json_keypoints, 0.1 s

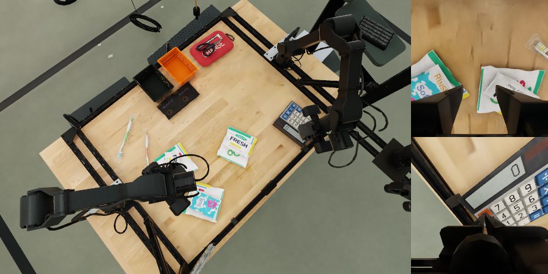R -317 -277 38, 1 -1 -100, 87 -50 2, 0. L -104 290 108, 1 0 -100, 100 -1 1, 44. Camera -198 199 888, 18 -17 -97, -67 -74 0
{"right": {"points": [-318.2, -275.3, 158.2, -325.5, -271.7, 38.1, -308.1, -281.6, 38.4]}, "left": {"points": [-104.3, 290.0, 227.6, -71.8, 289.9, 107.8, -135.4, 290.7, 107.4]}}

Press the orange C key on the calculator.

{"right": {"points": [-316.7, -275.3, 152.4, -324.6, -271.7, 32.3, -307.2, -281.6, 32.5]}, "left": {"points": [-104.4, 290.0, 227.5, -72.0, 290.2, 107.6, -135.5, 291.0, 107.3]}}
